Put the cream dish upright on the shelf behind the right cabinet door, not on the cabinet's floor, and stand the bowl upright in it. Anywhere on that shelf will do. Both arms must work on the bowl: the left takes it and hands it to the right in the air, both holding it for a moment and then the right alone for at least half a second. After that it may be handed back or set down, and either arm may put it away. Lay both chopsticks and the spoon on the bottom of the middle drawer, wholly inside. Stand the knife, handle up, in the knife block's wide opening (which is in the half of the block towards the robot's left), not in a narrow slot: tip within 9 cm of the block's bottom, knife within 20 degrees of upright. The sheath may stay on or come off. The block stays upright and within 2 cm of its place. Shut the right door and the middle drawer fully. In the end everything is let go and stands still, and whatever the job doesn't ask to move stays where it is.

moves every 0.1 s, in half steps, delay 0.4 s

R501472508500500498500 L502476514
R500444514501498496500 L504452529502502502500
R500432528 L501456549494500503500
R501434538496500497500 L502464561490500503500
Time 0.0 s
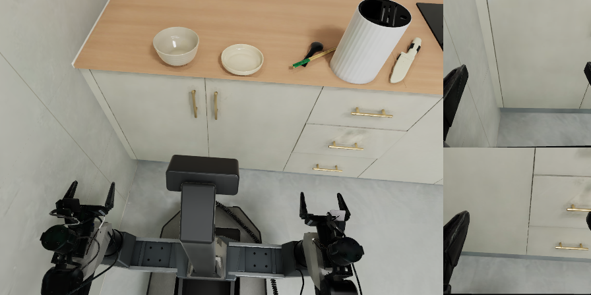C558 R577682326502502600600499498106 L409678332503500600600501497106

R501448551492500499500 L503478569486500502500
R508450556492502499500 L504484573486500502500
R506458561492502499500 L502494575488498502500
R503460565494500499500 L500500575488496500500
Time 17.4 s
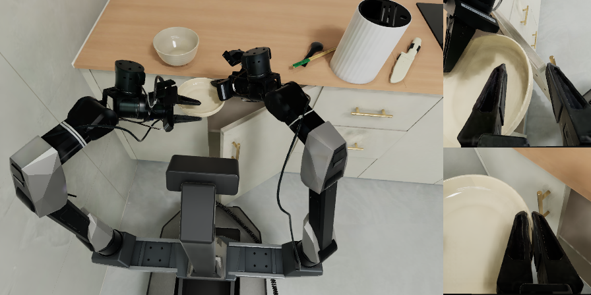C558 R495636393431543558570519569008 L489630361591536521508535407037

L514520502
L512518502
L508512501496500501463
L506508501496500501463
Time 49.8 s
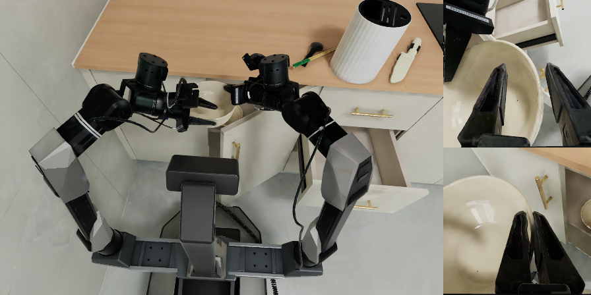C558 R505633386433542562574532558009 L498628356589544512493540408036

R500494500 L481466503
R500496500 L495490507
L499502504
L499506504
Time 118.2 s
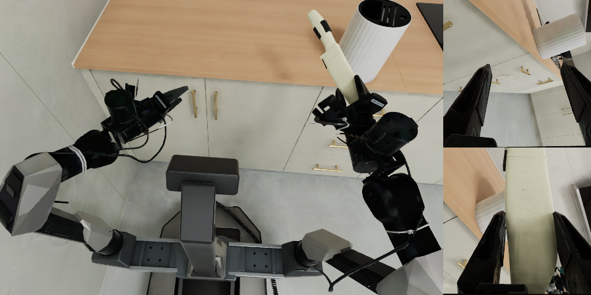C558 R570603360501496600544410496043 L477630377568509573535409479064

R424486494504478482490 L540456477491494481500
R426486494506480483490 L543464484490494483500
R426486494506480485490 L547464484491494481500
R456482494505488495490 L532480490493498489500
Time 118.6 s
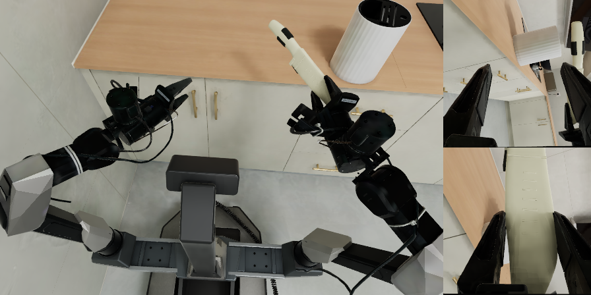C558 R554605360486499599528404503043 L481620372565505576522403487064

R464482495507490495490 L531484494495500493500
R463482493507490493490 L529480498493496489500
R459484492505490495490 L533480496495496489500
R474482496504494499490 L522492499
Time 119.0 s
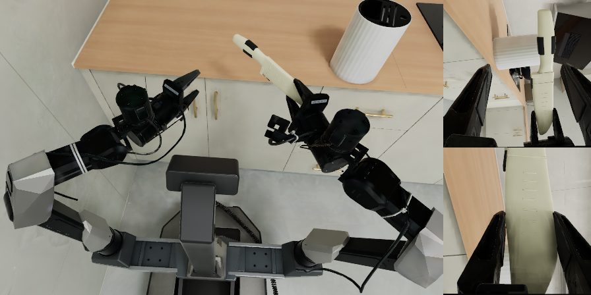C558 R540608359473502596513401506043 L488612369561502579510401494064

R480480495506496501490 L518496504498498498500
R483478494506496499490 L515496508
R481480493506494501490 L519498507498500498500
R484480496506496501490 L515500506496498497500
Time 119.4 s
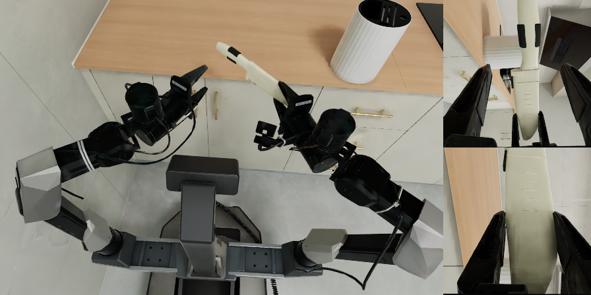C558 R532609359467504594504400506043 L493609369559500580503400498064

R486480496506496501490 L513500506
R489482494504496503490 L513498506498500498500
R489480494504498503490 L513498506
R487480494504496503490 L513498506498498498500
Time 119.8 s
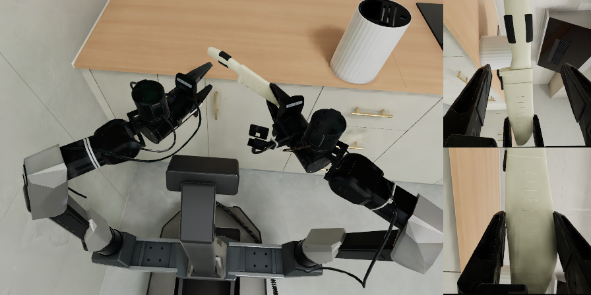C558 R528610358464505593499400505043 L495608370559500581501400499064

R492478497506498503490 L509500505
R500474498505500505490 L506502501
R503474496505500507490 L502502500
R505474497505500507490
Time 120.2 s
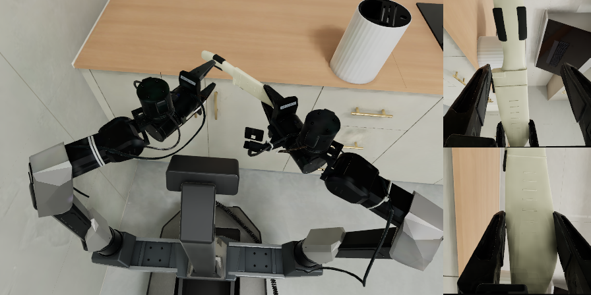C558 R525611358462506592496400505043 L497607371558500582500400500064

R505474497505500507490
R505474497505500509490
R505478497503500506490
R503486496
R502492498
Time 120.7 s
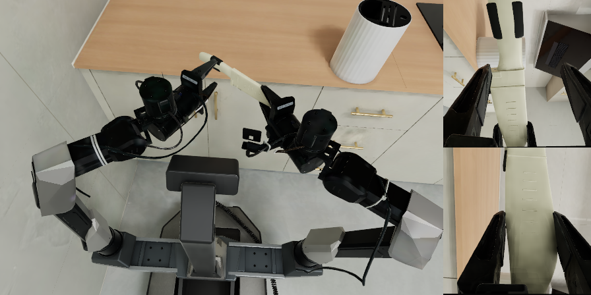C558 R524611358461506592495400504043 L498607371558500582499400500064

hold
hold
hold
hold
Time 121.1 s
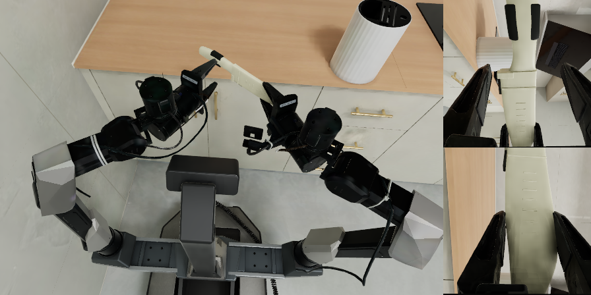C558 R525608358461503592497400502043 L498607371557500582499400500064

L512500514500502500500
L523500525500504502500
L526502532
L520502533500502502500
L515498526
L506498517
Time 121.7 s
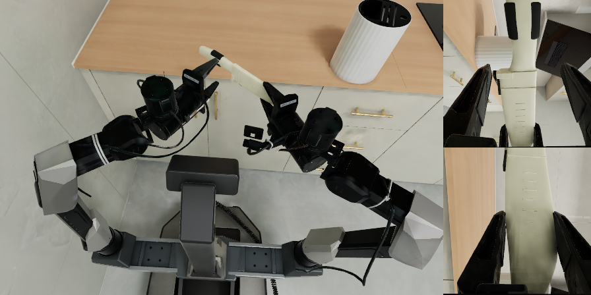C558 R525608358461503592498400502043 L500606372559500581499400500064

L504498513
L504498513
L506498517500502500500
L508500517
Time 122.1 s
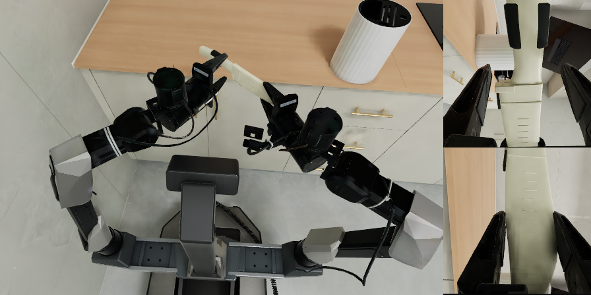C558 R525608358461503592498400502043 L504607376560501580500400501064

L506500517
L506500515
L501500510500502500460
L497500506500502500460
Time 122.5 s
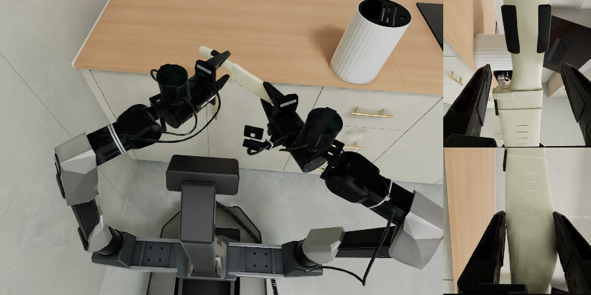C558 R525608358461503592498400502043 L506606378561501579500400501064

L495498505500500500460
L495498503502500500470
L495498503502500500471
L495498503500498500471
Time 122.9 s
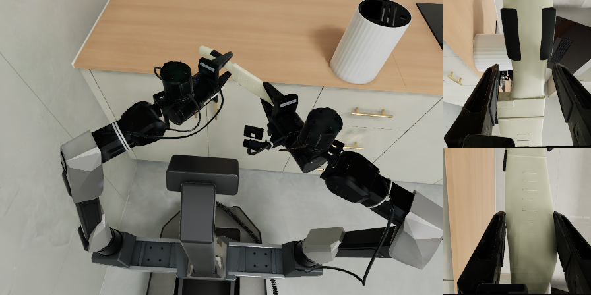C558 R525608358461503592498400502043 L507607380561501579500400501039

L495498503
L495498503
L495500503
L497500504
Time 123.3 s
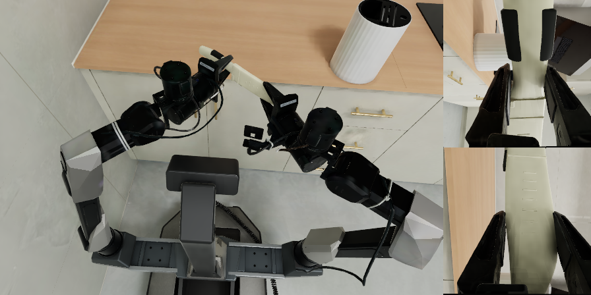C558 R525608358461503592498400502043 L507606380562501579500400501029

L497500504
L497500504
L496498501
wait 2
R500502500500500500523
R500500500500500500523
R500502500500500500519
R498506500 L509498491
R498506502 L510496489
R498506502 L507496493
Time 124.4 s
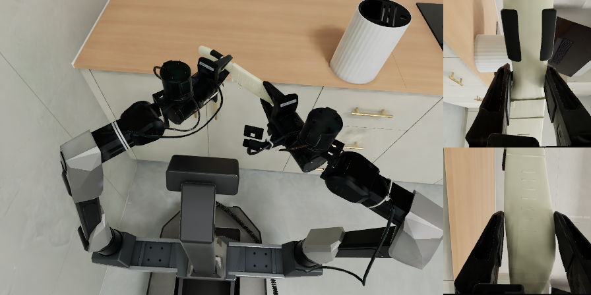C558 R525608358461503592498400502054 L506607381560502580501400502029

R498506502 L505498493
R487504476 L505498495
R475504450498500502500 L503498496
R471500464492492515500
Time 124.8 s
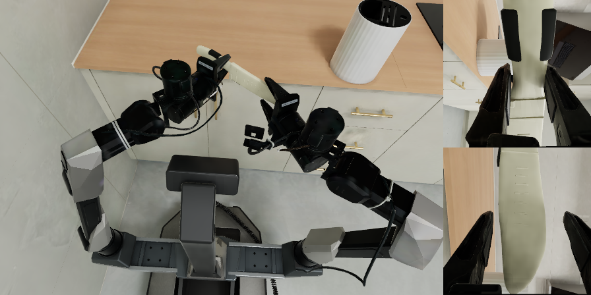C558 R525607358461502592499400502065 L506607382560502580501400502029

R477496489486486526500
R491490509486490530500 L500498500512502512490
R496484516487492533500 L500498500525502522490
R494488517485492532500 L498498502527500524490
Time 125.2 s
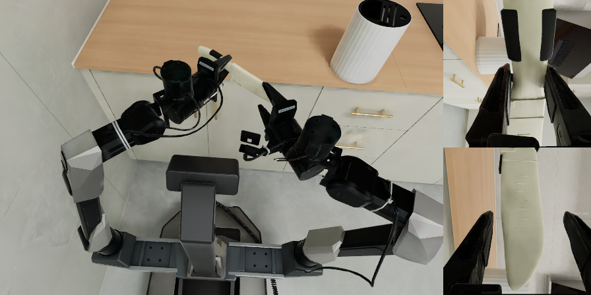C558 R522607353461502592502400503065 L507607381560502580501400502029

R493488519485492532500 L496502501527498524490
R493486519485492532500 L496500501527498524490
R495486520485492532500 L494500499527500524490
R496484518487492533500 L496500501527500524490
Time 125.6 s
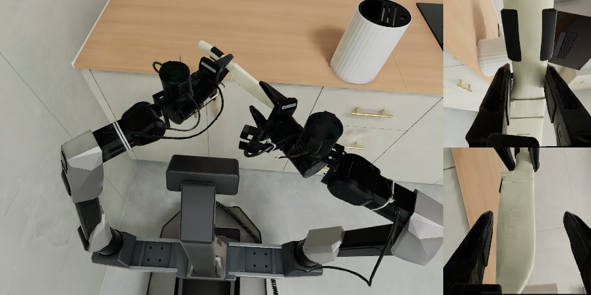C558 R520606353452502588523404515065 L507606381562498579511401489029

R496486518487492533500 L494496501527498524490
R494486517485492532500 L495498503527498524490
R493490519485492532500 L495498503527500524490
R491490519487492533500 L493500505527498524490
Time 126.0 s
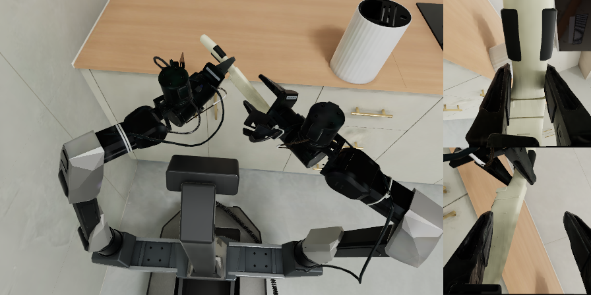C558 R518604356446500584543415528065 L508606380563493578529410469029

R493492519485492532500 L491498505529498524490
R491500519484490528500 L491498505529498524490
R491504523484490528500 L491500507527498524490
R491506523482492530500 L491500505527498524490
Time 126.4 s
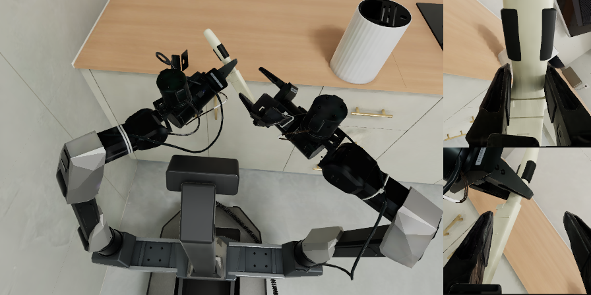C558 R517601358440494580561431540065 L508606380565489575545425451029

R489510523482492528500 L491498505527498524490
R487508522482490528500 L493498505527498524490
R487510524482490528500 L493498507527498524490
R488510531484492526479 L491498505527498524490
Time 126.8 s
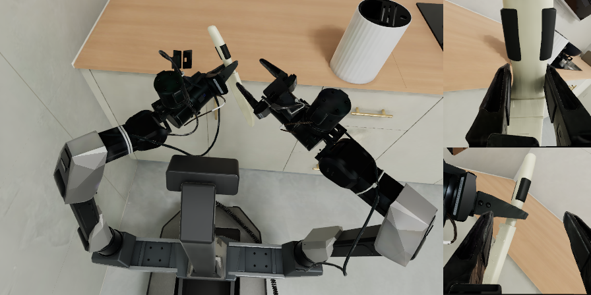C558 R516597360437487576571450550065 L508606380567486573555444438029

R485512532485492522479 L491498505524498519490
R488514531488494514489 L491498505516498514490
R488516527490496511500 L493498507512498512490
R491512523490498511500 L493498505511498510490
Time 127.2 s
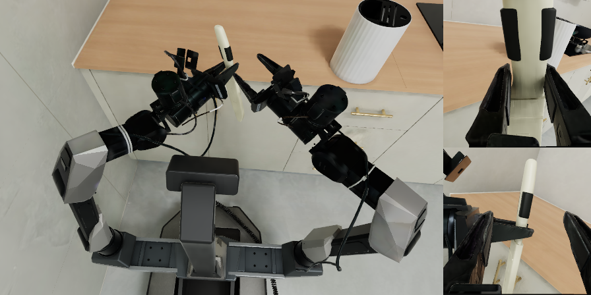C558 R514594364435479573576476561060 L509606380570483569564473428029

R491512521491496509500 L493500505509498509490
R491510521493496507500 L493500505509498507490
R493506519493498509500 L491500507509498507490
R494504517493498509500 L491498505509498507490
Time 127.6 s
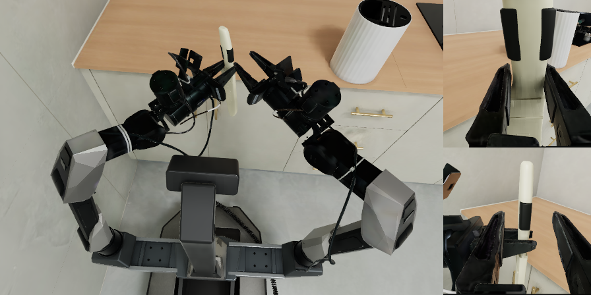C558 R512594368435475572575490565045 L508606380572483567566489426029

R496502512 L493498505503498505490
R499500506 L493498505
L493500505
L493498505
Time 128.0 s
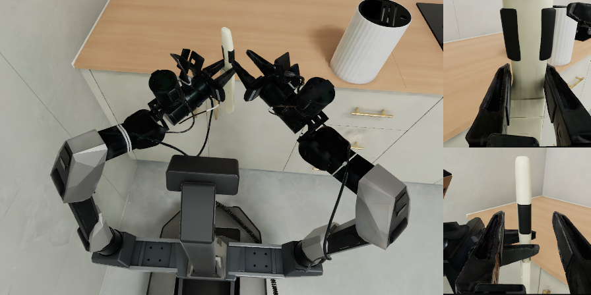C558 R511595371435474571574499567045 L508606379573482566566498425029

L493498505
L495498503
L496498501
hold
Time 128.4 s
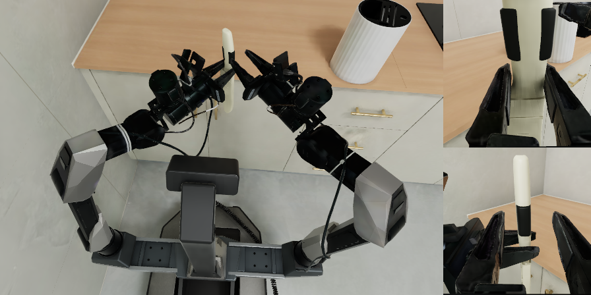C558 R510596372435475572574500567045 L508607380574483566567499425029

hold
hold
hold
R487494508
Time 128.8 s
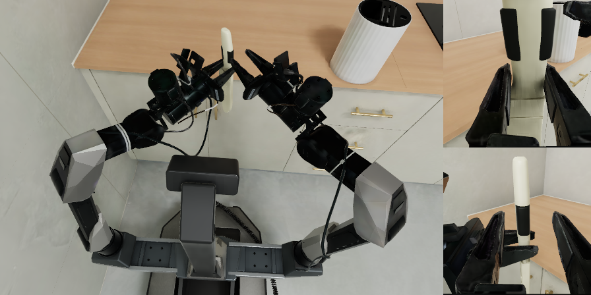C558 R511595372435474571574500567045 L508607380573484566567499426029

R475490519
R468492524
R471498522
R475498517
R484500510
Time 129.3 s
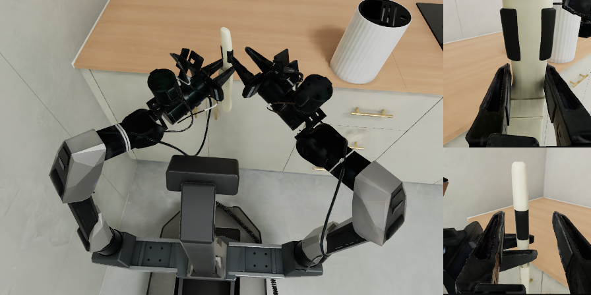C558 R510594373435473571574500568045 L508606380573483566567499426029

R487500508
R489500509
R487498508
R486500510
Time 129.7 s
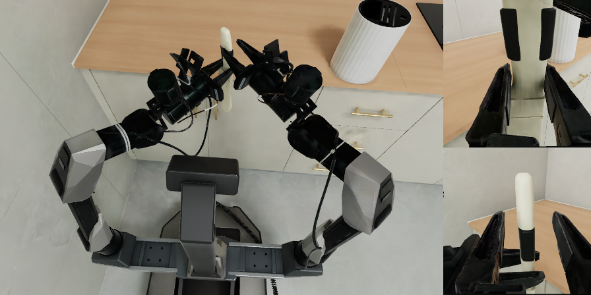C558 R505592377435473571574501568045 L508606380573483566567499426029

R484500510
R489500507
R494502503500500498460
R498502502500500498460
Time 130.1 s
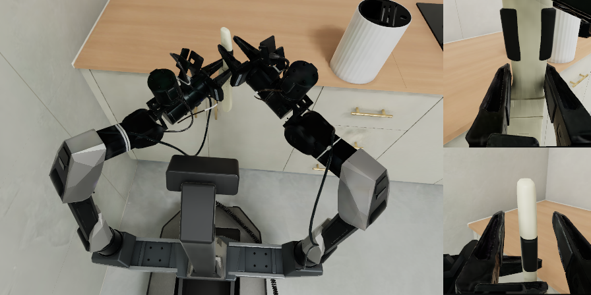C558 R503591378435473571574501568045 L508606380573483566567499426029

R498502500500500498470
R498502500500500498484
R498502500500500498484
R498502500500500498484
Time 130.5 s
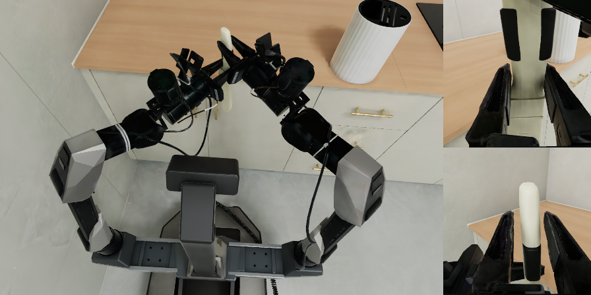C558 R502591379435473571574501568023 L508606380573483566567499426029

hold
hold
hold
hold
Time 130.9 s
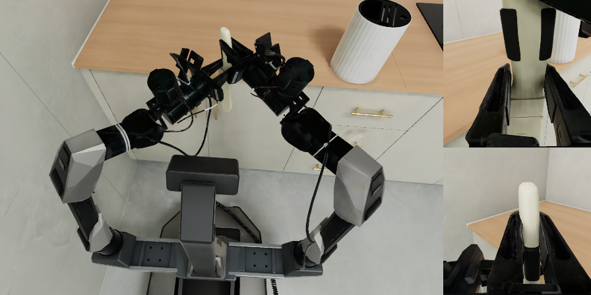C558 R502591379435473571574500568016 L507606380573483566567499426029

L500500500500500500524
L500500500500500500524
L502500500500500500519
R504494499 L502504502
R505492497 L502506502
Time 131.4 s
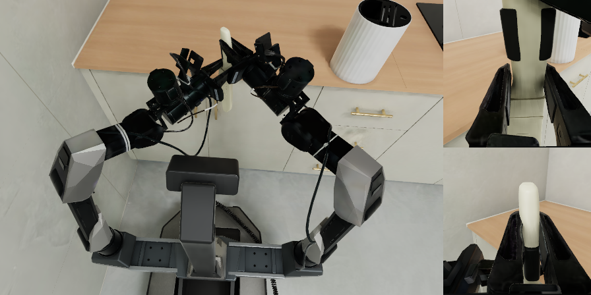C558 R502591380435474571574500568016 L507606380573483566567499426031

R505492497 L502504502
R505494497
R502498498 L480508483
L461512464
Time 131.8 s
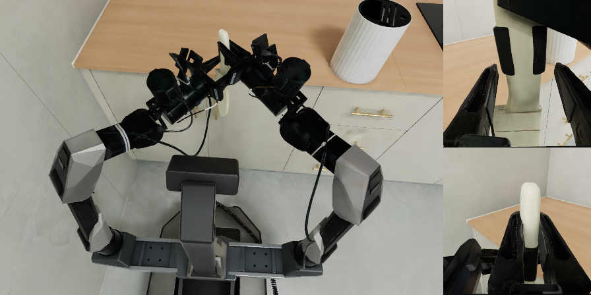C558 R501592380434476571573500568016 L507606380573483566567499426052

L448496454
L444478454
R523486505502508502490 L447466462
R547470509505514505490 L450460467
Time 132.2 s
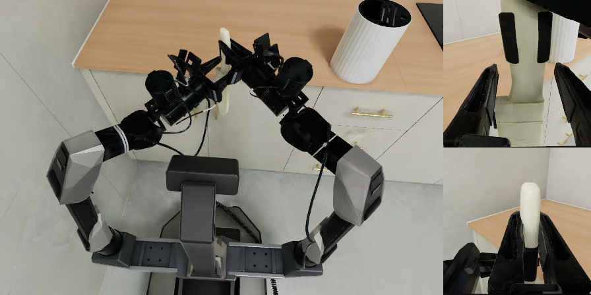C558 R501591380434474571574500568016 L505607379573483566567499426052

R563456509509518507490 L450456471
R566448505511518510490 L449452473
R566444501513518510490 L448448471
R564444501513518508490 L448450471
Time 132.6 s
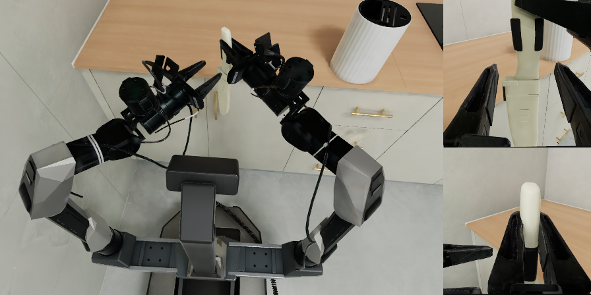C558 R503590380436474572575500566016 L495603371573483566567499426052

R564444501515518508490 L466468481
R564446501515518508490 L485484492
R564448501515520508490
R565448499517520508490 L504504503
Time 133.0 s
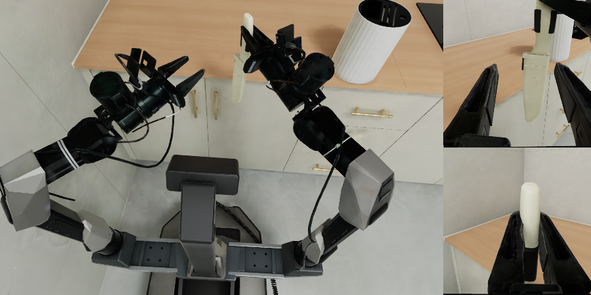C558 R515583382447467578582500557016 L486596366573484566567500426052

R565446497517518508490
R565448499517518508490
R567448497517520506490
R565450499517520506490
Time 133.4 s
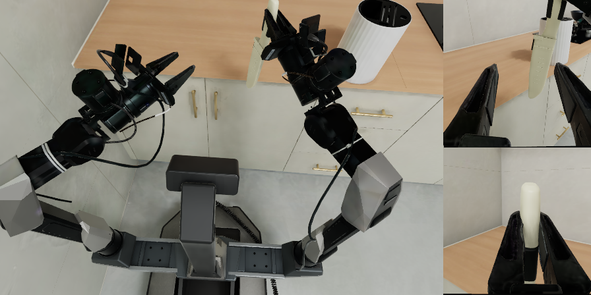C558 R527574383458457580589499546016 L482592364573482566567499426052

R565452499517520506490
R564454501518520504490
R564458505518520504490
R564458503518520504490
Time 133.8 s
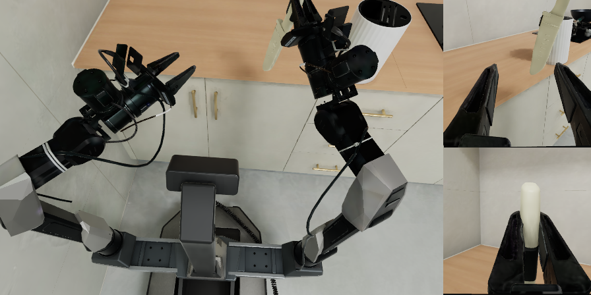C558 R539565383470447579594498534016 L483592364573482566567499426052

R564462505516520502490
R566462505516522502490
R566464505516522500490
R566466507516522500490
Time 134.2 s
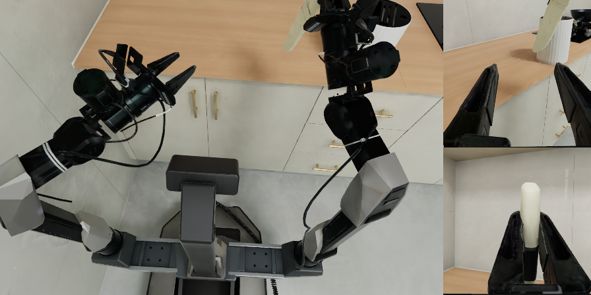C558 R551557383482437576598498521016 L483592364573482566567499426052

R567470509514522500490
R567474511512522500490
R569478512510522499490
R569480514510522499490
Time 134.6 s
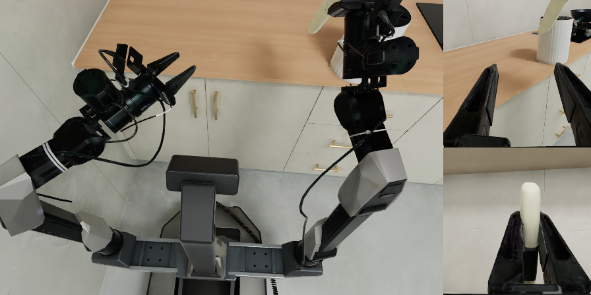C558 R564550383494429570600498506016 L483592364573482566567499426052

R543490512506512499490
R538498515502510500490
R541498514502512500490
R545496510502514500490
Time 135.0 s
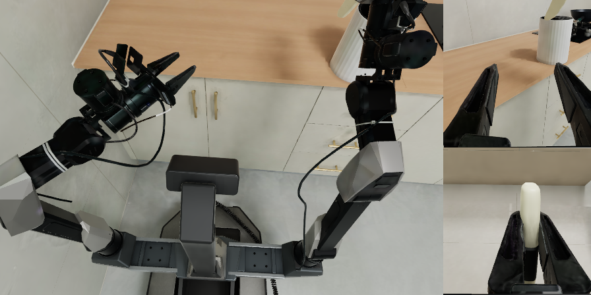C558 R578544384504423564600498491016 L483592364573482566567499426052

R527498510502508500490
R523502509500506500490
R523502509500506502490
R523502507500506502490
